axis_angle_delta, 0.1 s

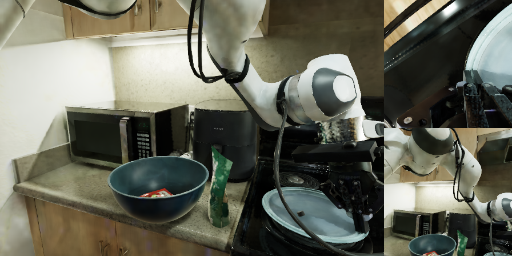R 478 -479 117, -19 -26 -95, 48 81 -32, 5. Camera -19 -323 406, 89 39 -22, 40 -92 0

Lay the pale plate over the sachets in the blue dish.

position: 0.0 0.0 0.1; rotation: -0.44 -0.70 -0.57 0.3; gripper: 0.0
